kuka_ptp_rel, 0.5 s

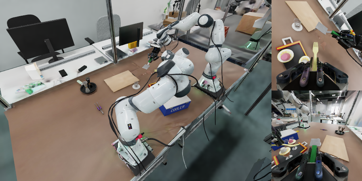R joints -17 31 35 -112 55 117 -132, 505 -166 193, -30 86 -40, 94 34 2, 20. L joints -115 51 55 -90 -16 139 -117, 313 -174 181, 55 -5 -83, 61 -65 45, 15. Camera -352 753 964, 55 -46 -70, -64 -77 0

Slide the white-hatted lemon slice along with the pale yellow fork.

R: PTP_REL {A1 5.29, A2 3.94, A3 0.98, A4 5.02, A5 3.75, A6 8.56, A7 3.39}
R: GRIP(0.0)
L: PTP_REL {A1 0.67, A2 -2.85, A3 1.54, A4 -5.46, A5 1.79, A6 0.29, A7 4.38}
L: GRIP(0.4)
